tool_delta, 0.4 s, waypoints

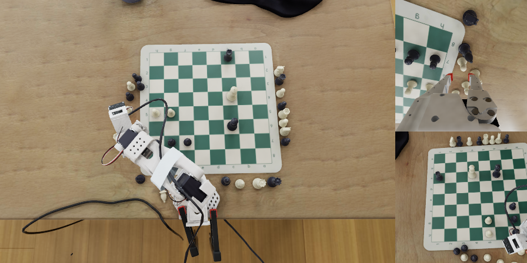R -145 652 106, -13 99 11, -93 -9 -35, 24. Camera 715, 1 98 21, 100 -1 0

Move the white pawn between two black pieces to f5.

R500509528499500495501
